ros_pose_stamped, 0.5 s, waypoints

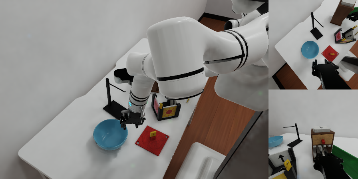R 365 -157 75, 88 32 -35, 33 -94 -1, 16. L 295 295 186, 20 -7 -98, -69 -72 -9, 43. Camera 53 686 799, 37 -63 -68, -85 -52 1
right_pose: {position: {x: 0.3648, y: -0.1568, z: 0.0749}, orientation: {x: -0.810, y: -0.135, z: -0.562, w: 0.102}}
right_gripper: {position: 0.0158}
left_pose: {position: {x: 0.2951, y: 0.2951, z: 0.1858}, orientation: {x: -0.921, y: 0.374, z: -0.106, w: 0.004}}
left_gripper: {position: 0.0434}

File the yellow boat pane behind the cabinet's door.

right_pose: {position: {x: 0.3155, y: -0.1206, z: 0.1083}, orientation: {x: -0.940, y: 0.067, z: -0.317, w: 0.107}}
left_pose: {position: {x: 0.2951, y: 0.2951, z: 0.1859}, orientation: {x: -0.921, y: 0.374, z: -0.106, w: 0.004}}
left_gripper: {position: 0.0443}
